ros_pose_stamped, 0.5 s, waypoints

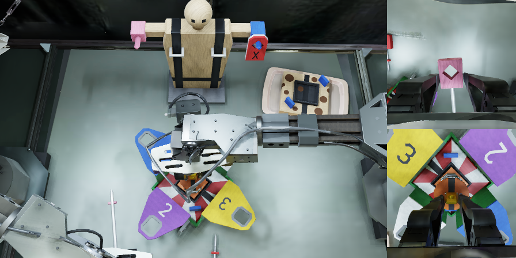R 22 29 108, 0 0 -100, -11 99 0, 19. L -161 163 141, 1 2 -100, -10 99 2, 37. Camera -176 27 808, 40 0 -92, 2 -100 0
right_pose: {position: {x: 0.0216, y: 0.0295, z: 0.1078}, orientation: {x: -0.056, y: 0.998, z: -0.001, w: 0.000}}
right_gripper: {position: 0.0190}
left_pose: {position: {x: -0.1612, y: 0.1633, z: 0.1409}, orientation: {x: -0.051, y: 0.999, z: 0.012, w: 0.004}}
left_gripper: {position: 0.0366}

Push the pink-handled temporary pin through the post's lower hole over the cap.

right_pose: {position: {x: 0.0213, y: 0.0295, z: 0.0998}, orientation: {x: -0.059, y: 0.998, z: -0.001, w: 0.001}}
right_gripper: {position: 0.0000}
left_pose: {position: {x: -0.1611, y: 0.1634, z: 0.1409}, orientation: {x: -0.050, y: 0.999, z: 0.011, w: 0.004}}
left_gripper: {position: 0.0000}
